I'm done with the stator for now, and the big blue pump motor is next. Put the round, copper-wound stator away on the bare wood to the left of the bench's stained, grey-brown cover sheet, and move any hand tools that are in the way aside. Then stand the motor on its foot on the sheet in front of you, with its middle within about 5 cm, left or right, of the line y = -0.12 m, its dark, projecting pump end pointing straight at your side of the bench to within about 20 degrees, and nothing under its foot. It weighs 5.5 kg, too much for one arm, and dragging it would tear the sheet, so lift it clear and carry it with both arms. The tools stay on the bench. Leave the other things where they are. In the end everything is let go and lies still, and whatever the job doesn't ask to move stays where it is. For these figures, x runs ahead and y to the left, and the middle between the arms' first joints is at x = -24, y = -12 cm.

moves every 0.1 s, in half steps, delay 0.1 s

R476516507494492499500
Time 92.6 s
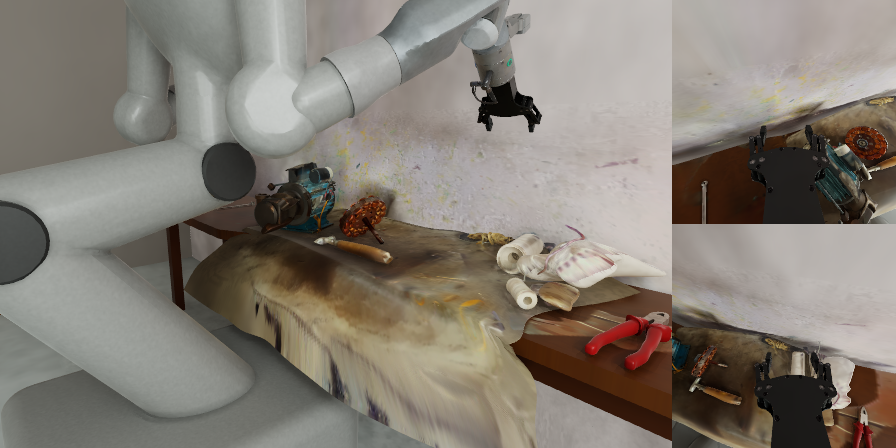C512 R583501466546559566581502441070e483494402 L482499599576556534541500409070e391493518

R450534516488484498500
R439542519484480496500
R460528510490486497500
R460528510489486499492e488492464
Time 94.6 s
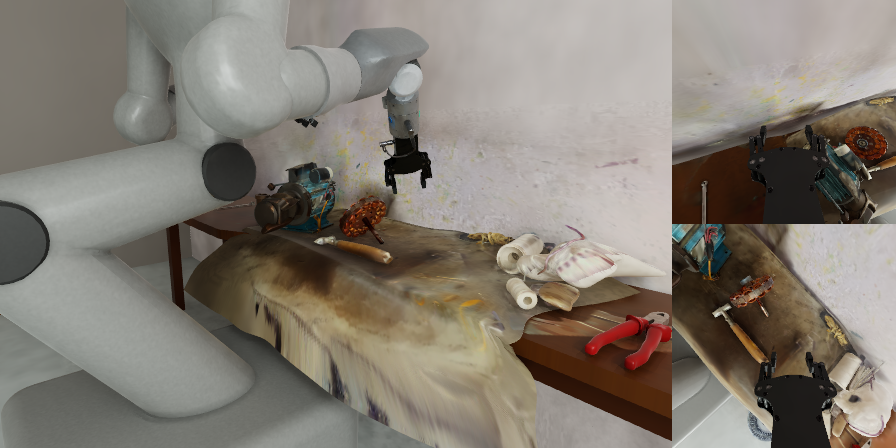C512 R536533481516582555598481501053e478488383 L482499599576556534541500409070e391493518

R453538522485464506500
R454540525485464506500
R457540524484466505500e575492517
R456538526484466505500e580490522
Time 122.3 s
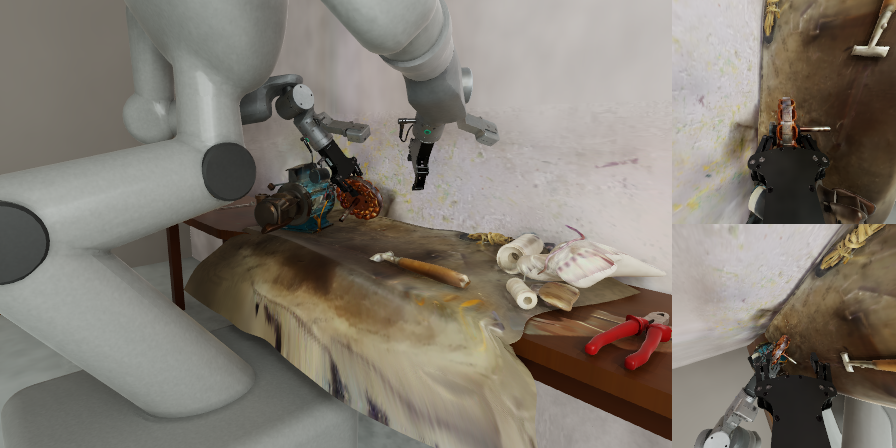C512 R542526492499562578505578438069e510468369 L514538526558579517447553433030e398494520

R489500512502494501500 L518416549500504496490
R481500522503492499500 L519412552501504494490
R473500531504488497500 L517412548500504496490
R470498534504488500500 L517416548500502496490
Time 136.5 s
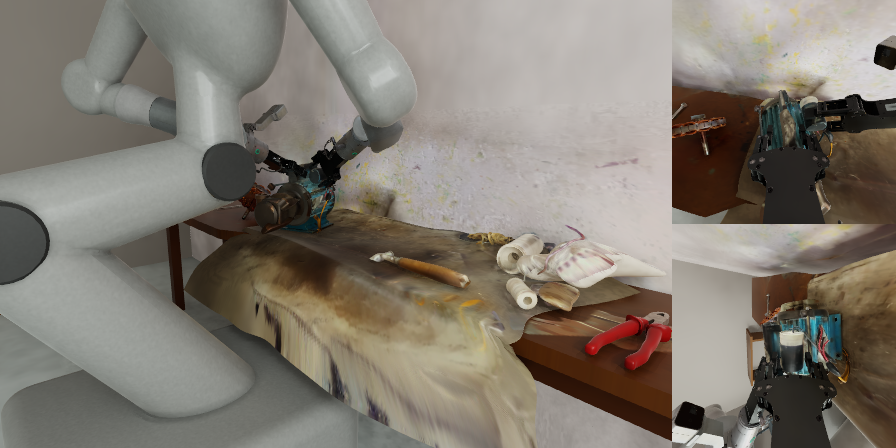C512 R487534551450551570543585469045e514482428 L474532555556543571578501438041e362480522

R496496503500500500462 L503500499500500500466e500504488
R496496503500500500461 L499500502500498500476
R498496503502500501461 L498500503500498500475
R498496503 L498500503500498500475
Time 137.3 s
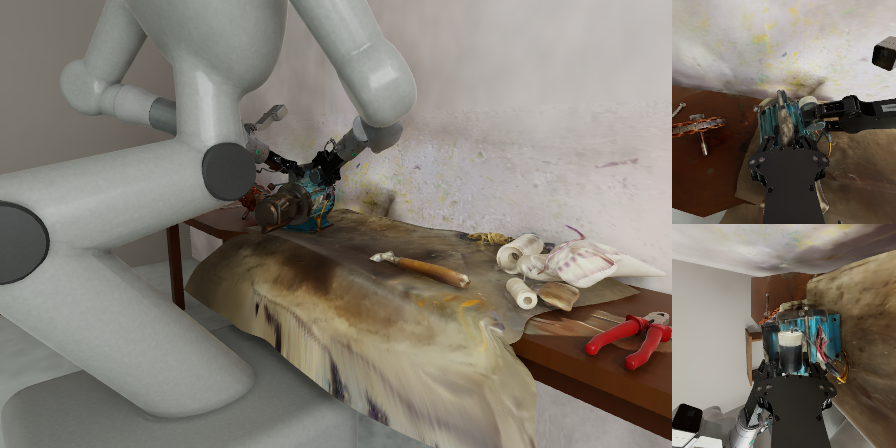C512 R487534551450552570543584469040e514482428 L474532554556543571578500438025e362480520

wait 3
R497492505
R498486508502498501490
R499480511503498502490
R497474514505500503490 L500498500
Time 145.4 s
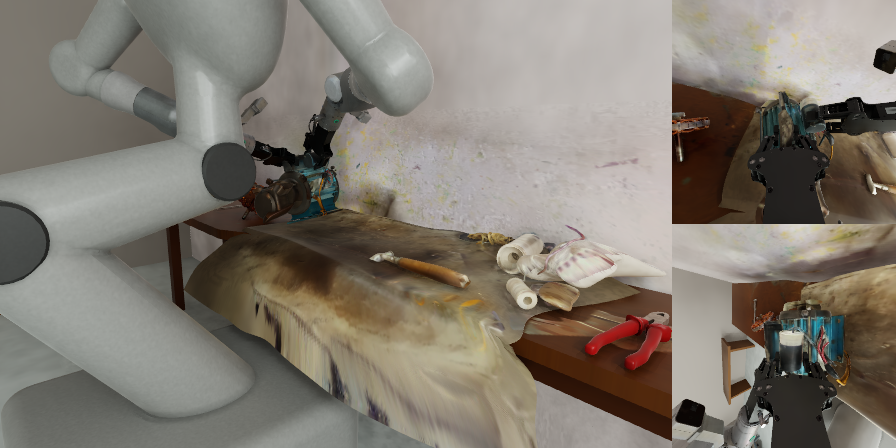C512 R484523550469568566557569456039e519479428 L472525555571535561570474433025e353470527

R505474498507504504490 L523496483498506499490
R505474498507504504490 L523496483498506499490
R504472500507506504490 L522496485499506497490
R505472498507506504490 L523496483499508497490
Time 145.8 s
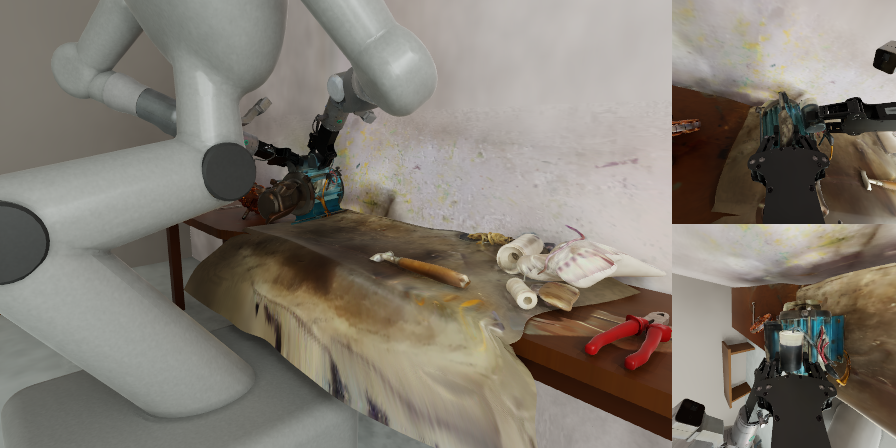C512 R487523548471568567556569454039e520479425 L475525553573535558567473431025e355471527

R505474498507504504490 L523496483500508500490
R505474498507504504490 L521496482500506500490
R507472499507504504490 L521496482499506497490
R506472501507504504490 L523496483499506497490
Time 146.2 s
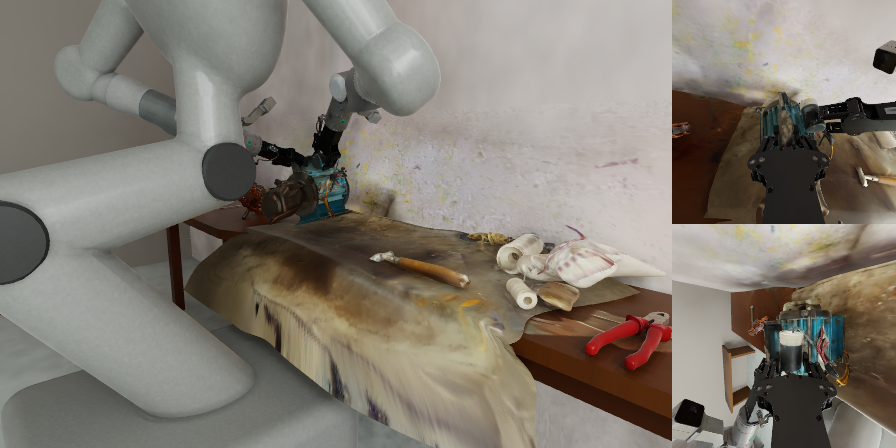C512 R490523545474568568554569451039e520479421 L478525551576535555565474428025e356472527

R506472501507504504490e492508486 L520496484498506499490
R500472504507504504490e491508491 L514496487
R499472506508502502490 L514498487
R501472507508502502490 L514496487498504499490
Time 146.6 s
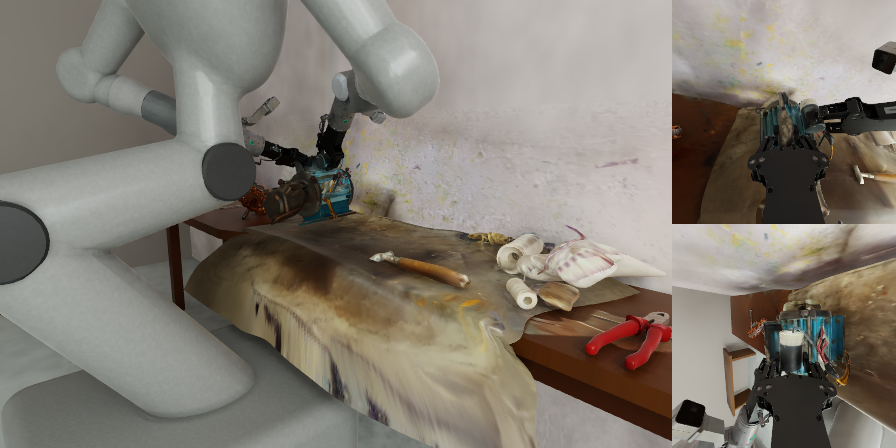C512 R492523543476568569552569450039e519480418 L481525549577535553562474426025e357473527

R501472507508502502490 L514496487
R501472507508502502490 L514496487499504497490
R501472507508502502490 L514496487
R498474508508502502490 L513498489498504499490
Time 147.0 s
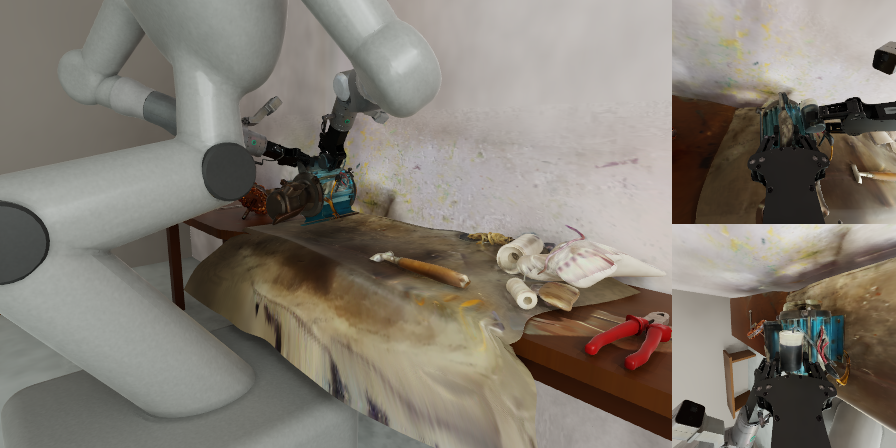C512 R494523541477568569551569449039e520480416 L483525548578535552561474425025e358474527

R497474510508500502490 L510496490
R493472512508500502490 L508496491
R492472514508500502490 L507496492
R492472514508498502490 L507496492
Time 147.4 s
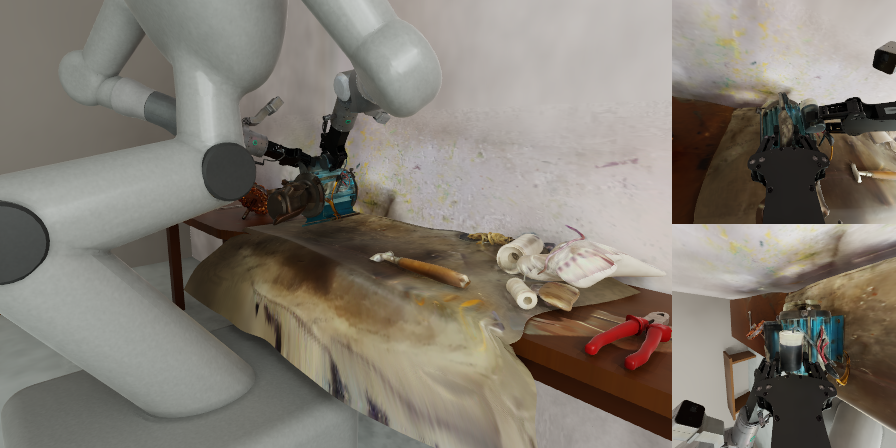C512 R495524541478568570550569448039e520480415 L483525547578535551561474425025e358475527

R492472514508498502490 L507496492
R492472514508498502490 L507496492
R492472514508498502490 L507496492
R492472514508498502490 L507496492
R492472514508500502490 L504496493
R493472512508500502490 L507496492
R493470512508500502490 L508496491496502495490
R497470510508500502490 L511496488496504495490
R501470507508502502490 L514498487497504496490
R504470505508502502490 L518498485497504498490
R505470503508504502490 L519498483497506498490
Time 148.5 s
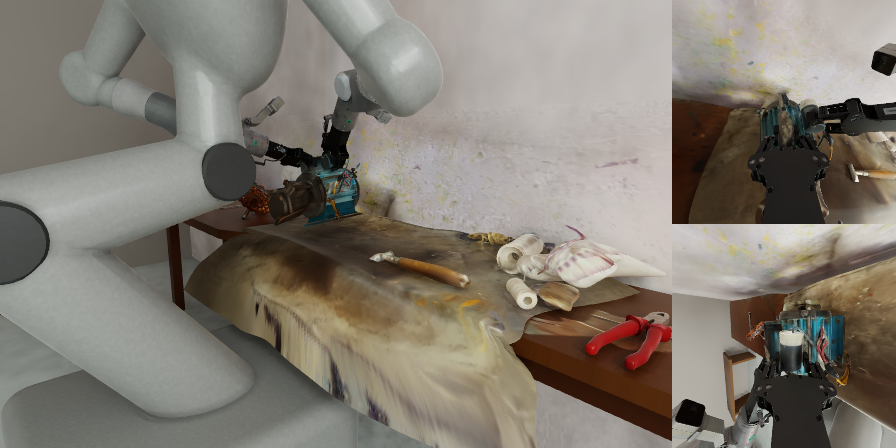C512 R496523540479568570550569448039e520480414 L485525546580534550559473424025e359475527

R508470502508504502490 L520498481495506497490
R509470500508504502490 L521498479495506497490
R510472499508506502490 L523498479497506498490
R512472500508506502490 L524498477497508498490
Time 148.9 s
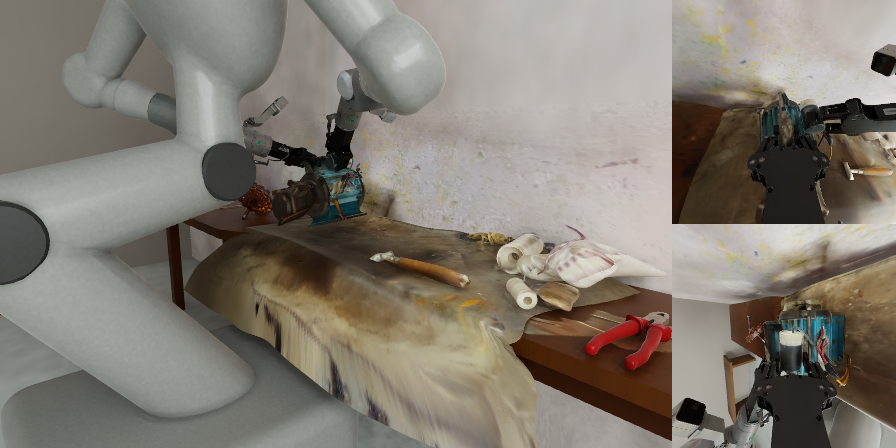C512 R499523537481568570548569446039e520479411 L488525544582534546556472422025e360476527

R512472500508506502490 L524498477497508498490
R513472498508506502490 L524498477497506498490
R513472498508506502490 L524498477497506498490
R513472501508504502490 L524498477497508498490
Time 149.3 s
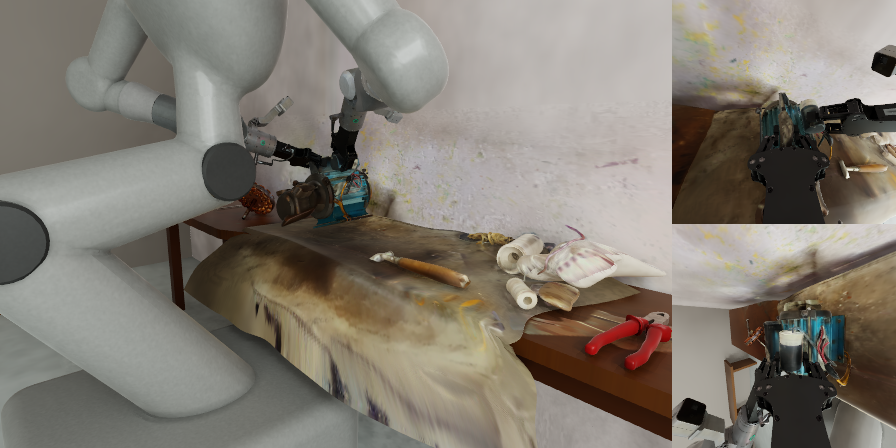C512 R502523534484568571545569444039e520479407 L492525542583534543553471420025e362478527

R513472501509504500490 L524496477499508497490
R514472499509506500490 L524496477497506498490
R514472499509506500490 L525496475497506498490
R515472502507506499490 L524496477497508498490
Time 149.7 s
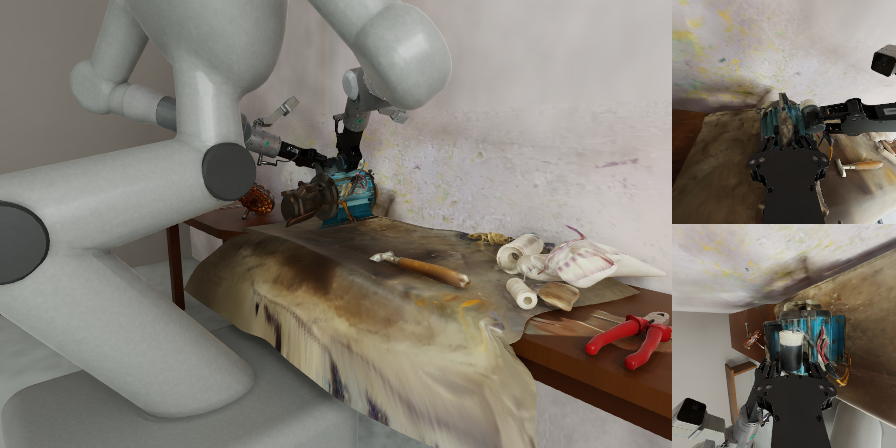C512 R506523531487568572543569442039e520479404 L495525539585534540550472418025e364479527

R515470502509506500490e492504486 L524496477497508498490
R516470500509506500490e490504485 L524496474497508498490
R515474497507506499490 L525498472497506498490
R517474498507504499490 L525498472497506498490
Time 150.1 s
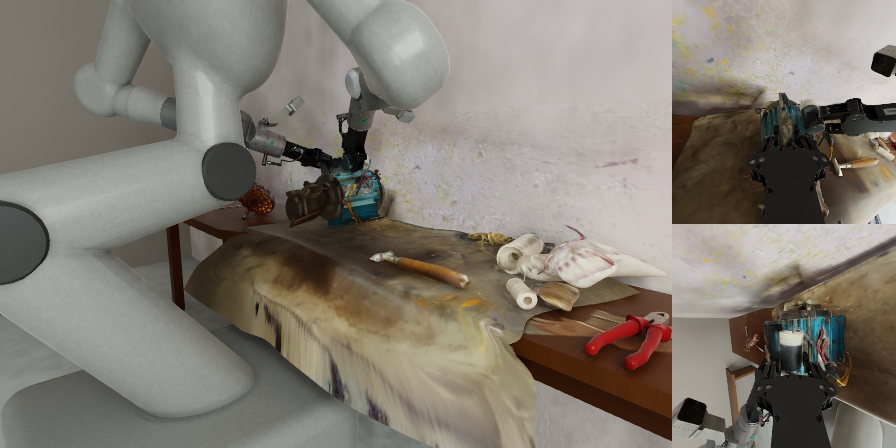C512 R509523528490568572541569440039e519479400 L499525537587534536546472416025e367481527

R516472500509504500490 L524496474497508498490
R515472502509504500490 L523494476497508498490
R511472504509504500490 L519496478497506498490
R509474508509504500490 L516498479497504498490
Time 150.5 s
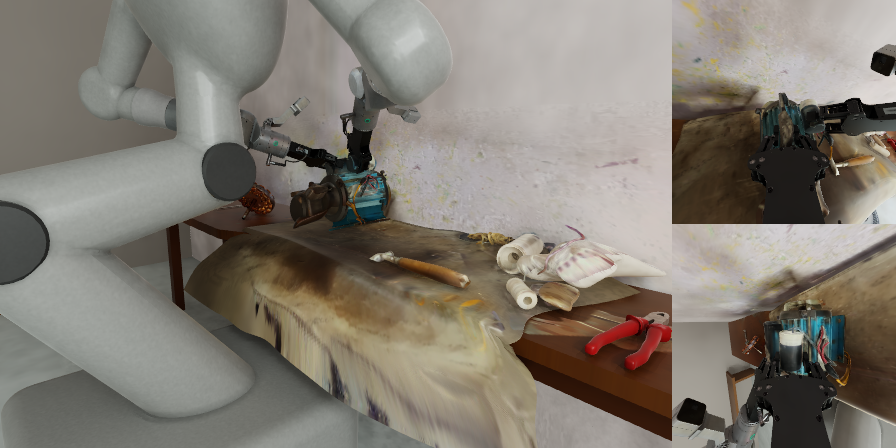C512 R512523525492569572539569439039e519478397 L503525534588534533543472414025e369482527

R506478510509502500490 L512502482
R505478512509502500490 L512502484
R503482515509500500490 L508506486
R500486516509500500490 L507510488
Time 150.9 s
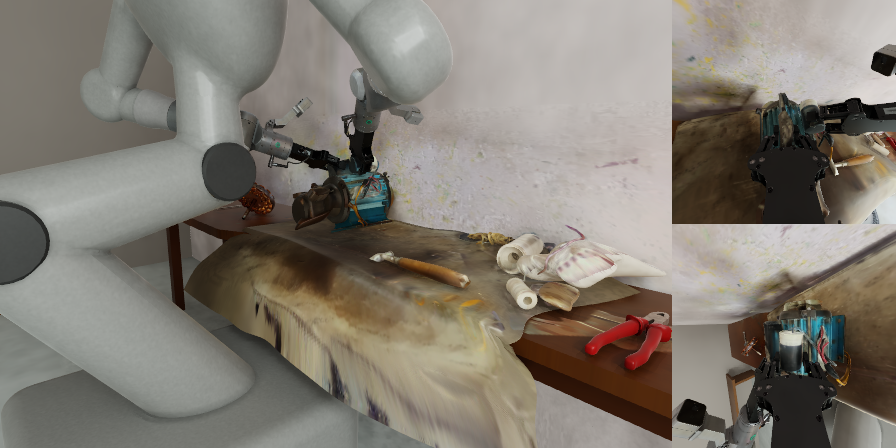C512 R513524524493569572538569438039e519478396 L504526533588534532542472414025e370483527

R500488516507500499490 L505512487
R499490518507500499490 L505512487
R499488518509500500490 L505512487
R499486518509500500490 L505508487
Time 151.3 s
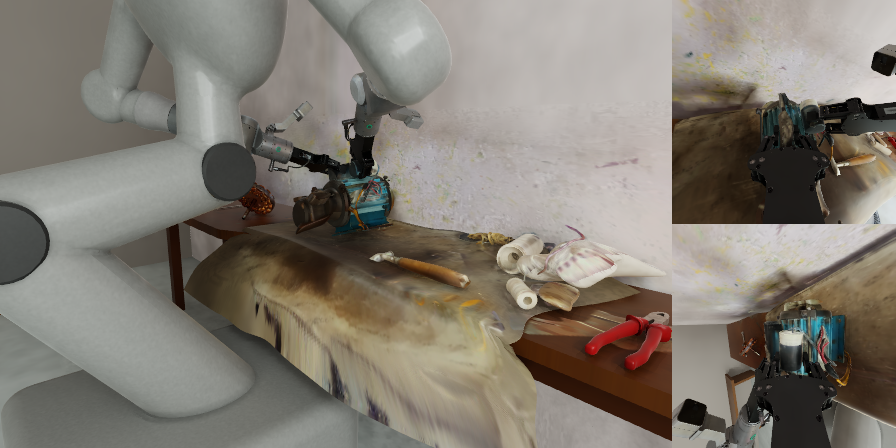C512 R513527524493569572538569438039e519478396 L504529533588534532542472414025e371484526

R500484516509500500490 L504508489
R500484516507500499490 L502510488
R502486513507500499490 L500514488495502502490
R503490511505502498490 L495518488495502504490
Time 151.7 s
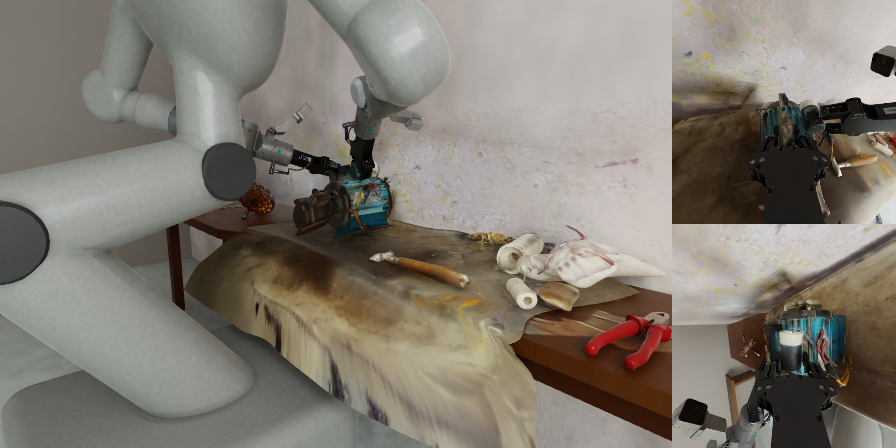C512 R514527524494568573538569439039e518478396 L504530533589533532542472414025e371484526

R504492505506502501490 L496520486498502508490
R507496499505502503490 L495524484500500509490
R512498495507500504490 L497524480501500510490
R514500492509500505490 L501524478502500513490
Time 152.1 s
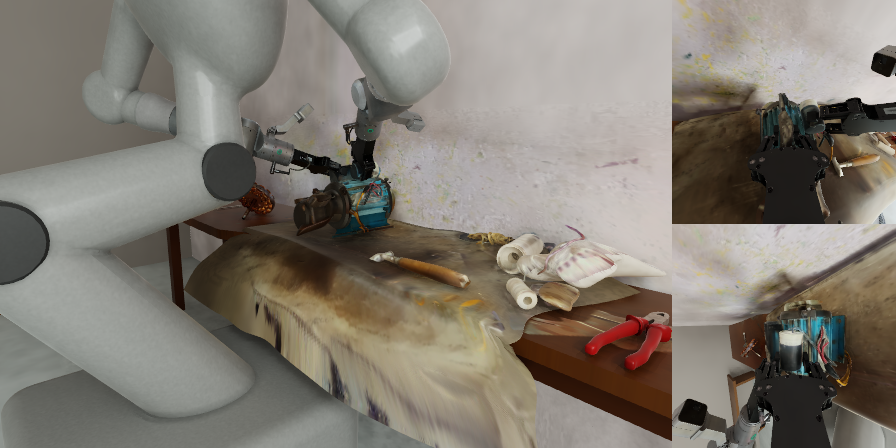C512 R514528524493567574537571440039e518478395 L505530533589533533542474413025e372485526

R518502487510502506490 L503524474506500515490
R519504486510502506490 L504524472506500515490
R519506486510502506490 L505522471505502516490
R520506484510502506490e488500477 L507522472506502517490
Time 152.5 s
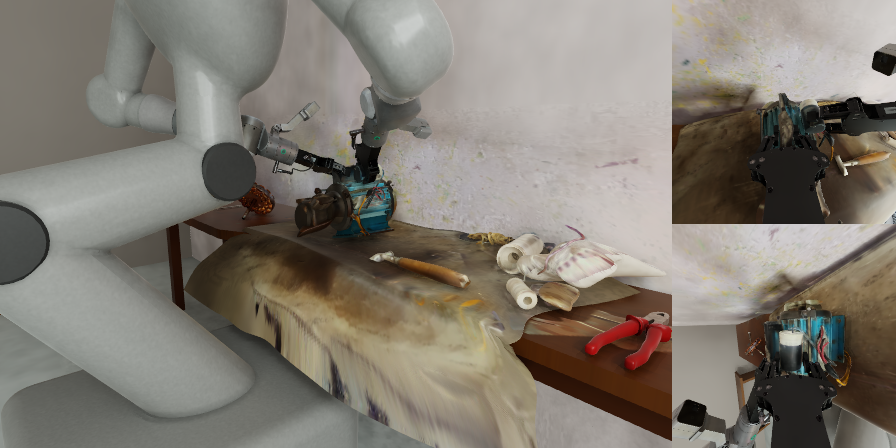C512 R516529521490561578533576444039e518476390 L507530530586536535543483411026e375486524

R521508482509502508490e488500480 L507522472507500516490
R520508484509502508490 L507522472507500513490
R519508486509502505490 L506522473505500512490
R519508486509502505490 L506522473505500512490
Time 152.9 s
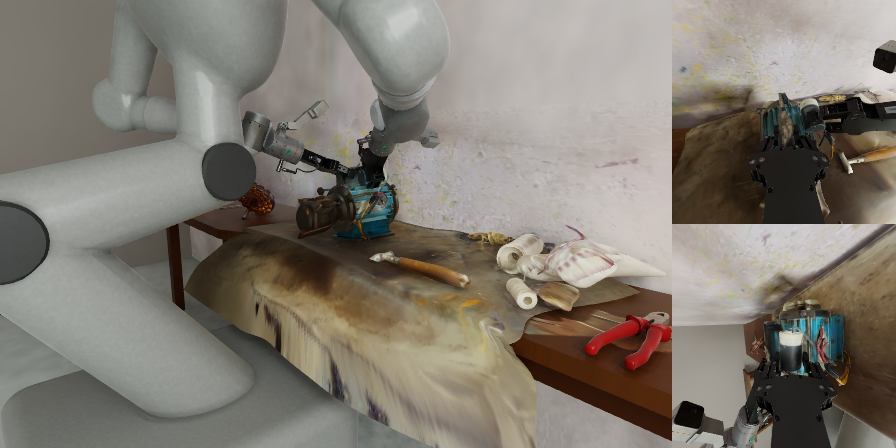C512 R519531518487556582529581449040e516476386 L509530527584539538544493410026e378489522

R518508487506502506490 L504522477503500511490
R516510488504502505490 L503522479501502510490
R513510489 L499522481501500510490
R510510490 L497522485500500509490
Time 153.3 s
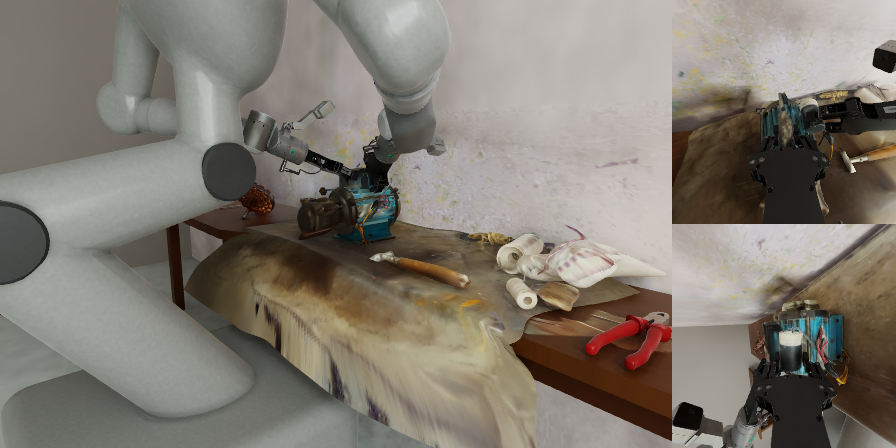C512 R521533515486552584526584453040e516475385 L511531525582541540544499410025e381490521

R510512490 L496520486498500508490
R509510491 L492520489498500508490
R506512490497502501490 L491520491497500505490
R504516489 L493518492
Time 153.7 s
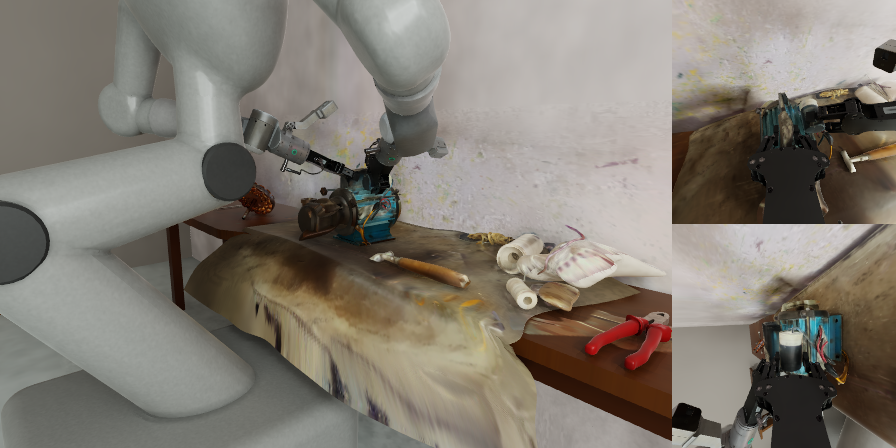C512 R521533515485551585526585453040e516475384 L512531524582542540544501410025e382491520

R504518489 L493518492
R504516489 L492518493
R504516489 L491516495
R503516490 L491516495
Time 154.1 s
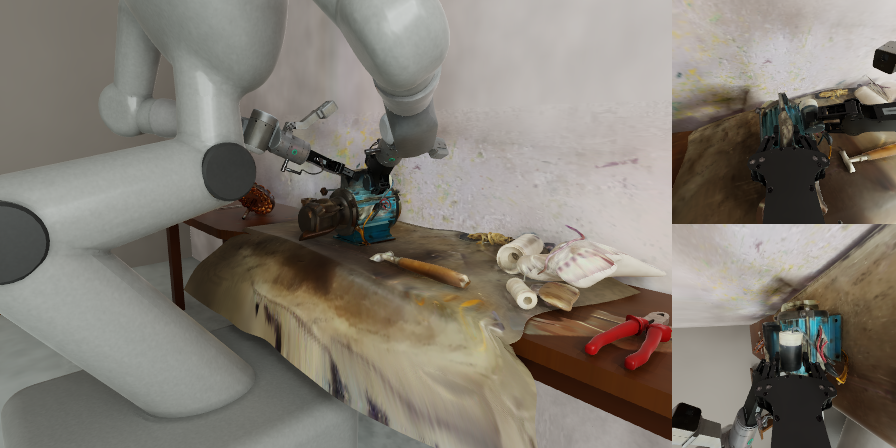C512 R521534514486551585525585454040e516475384 L512531524582542540544500410025e383491520

R503516490 L491516495
R503516490 L491516495
R503516490 L491516495
R503516490 L491516495
R503516490 L491516495
R504522484497500501514 L493516496499500502523
R503530479500500500512 L494514499500498500523
R504528477498500499512 L491520500501498503518
R505534471491500500500 L491518500
R508524454489500499511 L485492494
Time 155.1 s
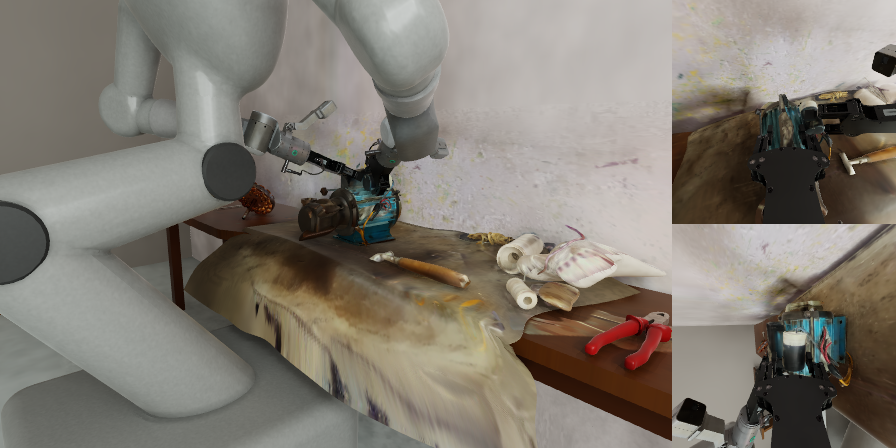C512 R521532515485547587525587458052e515474383 L512531524582540541544500410046e382491520

R508512440489500499510 L481466489
R511508435488502500510 L477456492
R511506435488502500505 L475458495
R514496430489500499505 L464450519
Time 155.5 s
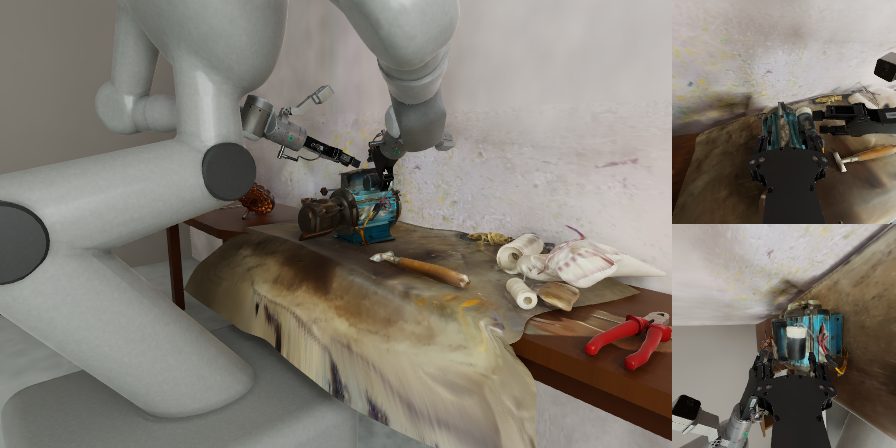C512 R523527508485546587525587458063e516469377 L510521522582540540544500410046e380489521

R517486425489500499500 L452442537
R519478421489500499500 L446436552
R520474419489500499500 L446434555
R518488435488500498500 L466466536
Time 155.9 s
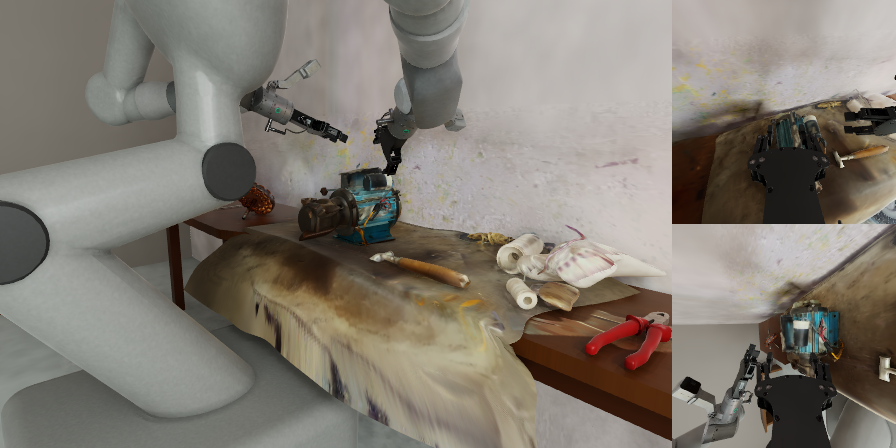C512 R525515498485546588525588459067e518459368 L502506529582540540544499410046e372485526

R514506451488500498500e499462474 L484500512
R510514462488502500500e496476482 L493518501499500506500
R509520464488502500500 L493516501
R510520466489502499500 L495514502
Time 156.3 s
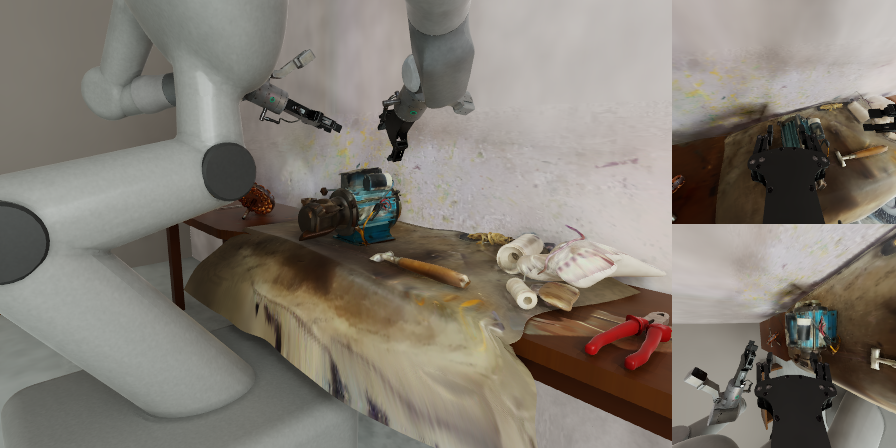C512 R527509493485547587525587458067e519450363 L499502532582540540544500410046e369482529

R510522469491502500500 L495516502
R508524470491500500500 L495514502
R508524470488500500500 L497508501
R509524471488502500500 L497504501
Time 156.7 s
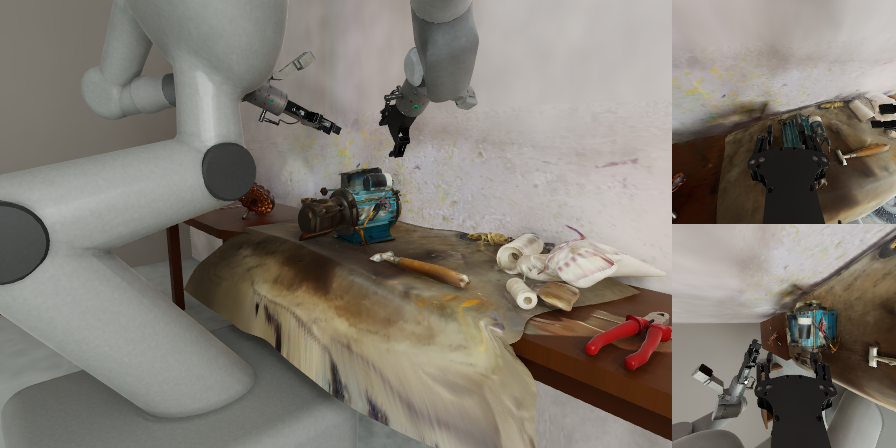C512 R527507491484546587525587458067e519447361 L499503532582541540544500410046e369482529

R511524472489502499500
R507528474489502499500
R508532477491502500500
R508534477491502500500
